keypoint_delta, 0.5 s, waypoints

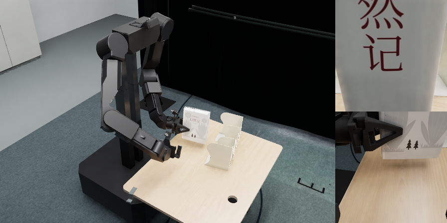R 26 1117 1310, 41 33 85, 90 0 -43, 97. L 126 1140 1497, 93 -1 -36, -36 -3 -93, 39. Base. Camera 1259, 0 56 83, 100 0 0

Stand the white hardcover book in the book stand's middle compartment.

R500500500496499502504500498 L617509453514506535485503462 B500500500
